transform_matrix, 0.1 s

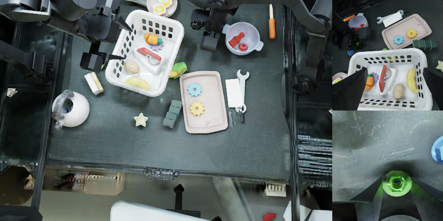R 176 -140 23, 0 0 -100, 97 -24 -1, 29. L 5 130 288, 1 -68 -73, -94 25 -24, 69. Camera -294 13 896, 20 1 -98, 3 -100 0
right matrix: 0.237 0.972 -0.005 0.176 0.972 -0.237 0.003 -0.140 0.002 -0.005 -1.000 0.023; gripper: 0.029
left matrix: -0.349 -0.937 0.010 0.005 -0.691 0.250 -0.679 0.130 0.633 -0.244 -0.735 0.288; gripper: 0.069

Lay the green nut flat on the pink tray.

right matrix: 0.237 0.972 -0.008 0.169 0.972 -0.237 0.001 -0.141 -0.001 -0.008 -1.000 0.054; gripper: 0.008
left matrix: -0.349 -0.937 0.010 0.005 -0.692 0.250 -0.677 0.130 0.632 -0.243 -0.736 0.288
